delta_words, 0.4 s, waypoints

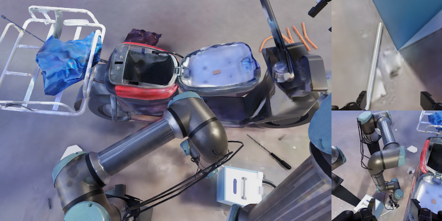R 339 361 392, -52 81 -27, -34 10 94, 62. L 154 1285 284, 9 97 -21, -59 -12 -80, 87. Camera 1397, -8 90 43, 100 9 0

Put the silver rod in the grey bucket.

R right 0 open 1 L right 34 down 78 away 31 tipaway 2 cw 8 tipright 8 open 1
